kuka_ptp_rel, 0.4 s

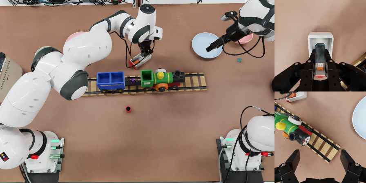R joints -11 -13 19 -140 39 124 -47, 444 -362 242, -1 45 -89, 52 -76 -39, 83. L joints -50 58 7 -60 -7 117 8, 540 -23 58, -2 2 -100, -79 -62 0, 20. Camera -94 16 1035, 36 1 -93, -1 -100 -1

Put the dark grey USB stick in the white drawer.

R: GRIP(83.0)
L: PTP_REL {A1 -0.28, A2 0.19, A3 0.52, A4 0.25, A5 -0.48, A6 -0.15, A7 0.19}
L: GRIP(0.0)
